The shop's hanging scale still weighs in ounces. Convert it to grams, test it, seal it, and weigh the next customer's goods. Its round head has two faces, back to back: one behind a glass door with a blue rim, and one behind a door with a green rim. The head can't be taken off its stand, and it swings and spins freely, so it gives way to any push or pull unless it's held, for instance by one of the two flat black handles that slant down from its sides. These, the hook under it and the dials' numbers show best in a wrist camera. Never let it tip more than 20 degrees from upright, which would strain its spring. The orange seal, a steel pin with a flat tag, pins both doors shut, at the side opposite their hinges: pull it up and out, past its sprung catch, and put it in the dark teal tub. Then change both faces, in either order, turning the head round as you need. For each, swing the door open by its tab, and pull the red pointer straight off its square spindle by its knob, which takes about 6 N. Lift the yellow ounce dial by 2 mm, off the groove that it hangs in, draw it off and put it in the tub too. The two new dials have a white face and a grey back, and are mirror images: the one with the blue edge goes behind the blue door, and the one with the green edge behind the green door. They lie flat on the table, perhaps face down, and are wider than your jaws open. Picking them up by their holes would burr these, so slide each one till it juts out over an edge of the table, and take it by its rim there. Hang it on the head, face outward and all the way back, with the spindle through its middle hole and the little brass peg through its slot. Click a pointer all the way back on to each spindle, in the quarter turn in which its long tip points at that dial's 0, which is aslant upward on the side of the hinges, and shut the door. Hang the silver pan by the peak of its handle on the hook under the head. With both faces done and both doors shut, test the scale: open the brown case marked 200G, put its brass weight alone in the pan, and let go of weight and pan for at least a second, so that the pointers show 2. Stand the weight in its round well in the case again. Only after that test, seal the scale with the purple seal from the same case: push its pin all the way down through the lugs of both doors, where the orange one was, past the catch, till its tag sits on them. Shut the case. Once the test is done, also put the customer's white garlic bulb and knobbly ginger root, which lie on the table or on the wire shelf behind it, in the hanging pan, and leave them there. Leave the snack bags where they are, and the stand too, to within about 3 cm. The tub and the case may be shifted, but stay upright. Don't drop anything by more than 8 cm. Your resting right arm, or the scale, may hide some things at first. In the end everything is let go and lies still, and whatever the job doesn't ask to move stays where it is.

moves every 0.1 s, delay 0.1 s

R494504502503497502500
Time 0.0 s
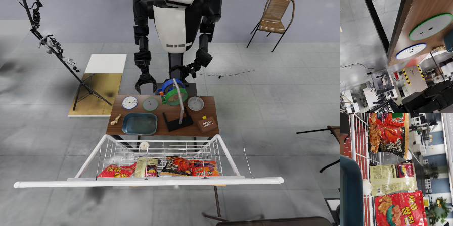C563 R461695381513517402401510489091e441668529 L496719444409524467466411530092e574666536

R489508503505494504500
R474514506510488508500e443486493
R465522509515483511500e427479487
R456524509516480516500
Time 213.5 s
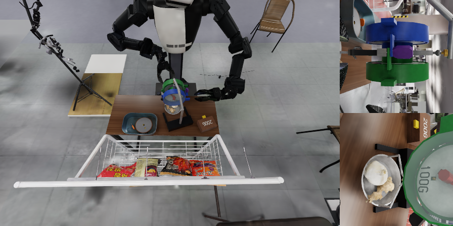C563 R499705416529556423407500464073e401659497 L543691380400505493493500600029e618655461

done
